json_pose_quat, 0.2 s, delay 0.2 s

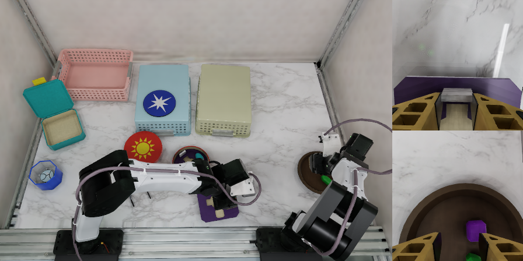R 242 -440 68, 51 -8 -86, 1 -100 9, 35. L 127 -129 51, 7 -40 -91, -99 -15 -1, 26. Camera -170 -2 969, 51 -2 -86, -1 -100 1
{"right": {"position": [0.242, -0.440, 0.068], "rotation": [0.044, 0.964, 0.016, 0.262], "gripper": 0.035}, "left": {"position": [0.127, -0.129, 0.051], "rotation": [0.130, 0.741, -0.639, 0.162], "gripper": 0.026}}

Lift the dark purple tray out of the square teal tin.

{"right": {"position": [0.242, -0.440, 0.069], "rotation": [0.045, 0.964, 0.017, 0.262], "gripper": 0.034}, "left": {"position": [0.128, -0.132, 0.025], "rotation": [0.117, 0.744, -0.642, 0.145], "gripper": 0.000}}
